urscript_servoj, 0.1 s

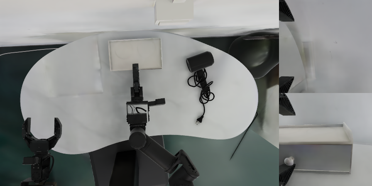R joints -2 -22 42 -103 -110 -49 -12, 520 -174 61, 94 -7 -34, -34 3 -94, 99. L joints 46 15 7 -148 12 22 0, 374 235 207, 96 -12 -25, -13 -99 -4, 108. Camera 570 -206 1166, -16 3 -99, -12 -99 -1
servoj([-0.0368, -0.3778, 0.7351, -1.7896, -1.9179, -0.8580, -0.2179]) # right
rq_move(22) # right
servoj([0.8050, 0.2585, 0.1163, -2.5901, 0.2100, 0.3921, 0.0063]) # left
rq_move(0) # left

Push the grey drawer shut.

servoj([-0.0146, -0.3857, 0.7405, -1.7986, -1.9153, -0.8653, -0.2248]) # right
rq_move(23) # right
